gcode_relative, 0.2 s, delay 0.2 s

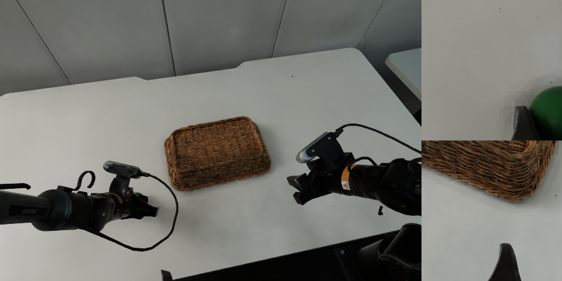R 204 -215 133, 52 24 -82, 42 -91 0, 57. L 252 196 27, 37 -16 -92, -42 -91 0, 44. Camera 2 44 663, 53 -10 -84, -19 -98 0

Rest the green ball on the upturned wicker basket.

T1 G91 G1 X0.0 Y0.0 Z0.0 A0.0 B0.0 C0.0 S57.4
T2 G91 G1 X18.0 Y-20.8 Z33.4 A-1.0 B-0.6 C-1.7 S33.1
